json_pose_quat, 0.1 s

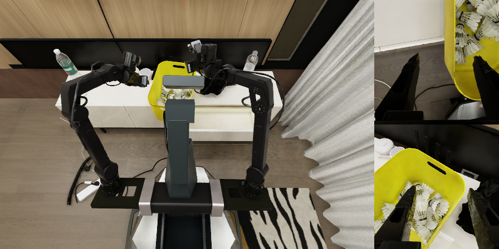R 493 -36 336, 82 40 -42, 44 -90 0, 59. L 413 209 264, 56 -13 -82, -15 -99 6, 60. Camera -198 -29 950, 48 1 -88, 2 -100 0
{"right": {"position": [0.493, -0.036, 0.336], "rotation": [0.120, -0.821, -0.189, -0.525], "gripper": 0.059}, "left": {"position": [0.413, 0.209, 0.264], "rotation": [0.050, 0.952, -0.063, 0.296], "gripper": 0.060}}

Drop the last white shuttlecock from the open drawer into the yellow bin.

{"right": {"gripper": 0.060}, "left": {"position": [0.401, 0.229, 0.281], "rotation": [0.048, 0.951, -0.063, 0.298]}}
